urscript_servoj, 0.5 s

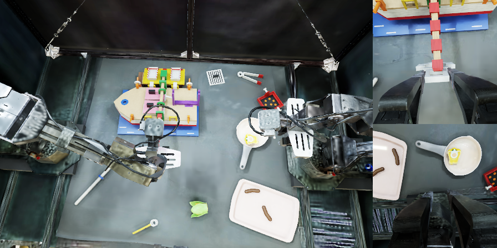R joints -5 -38 34 1 84 -5, 13 -276 233, 0 16 -99, 100 1 1, 19. L joints -17 15 3 26 84 -115, -23 87 143, 48 5 -87, 3 -100 -4, 31. Camera -208 -18 899, 35 2 -94, 6 -100 0
servoj([-0.0894, -0.6671, 0.5970, 0.0142, 1.4606, -0.0793]) # right
rq_move(176) # right
servoj([-0.3020, 0.2567, 0.0563, 0.4618, 1.4731, -2.0097]) # left
rq_move(129) # left

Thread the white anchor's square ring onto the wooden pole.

rq_move(171) # right
servoj([-0.2925, 0.2363, 0.0555, 0.4606, 1.4708, -1.9961]) # left
rq_move(179) # left
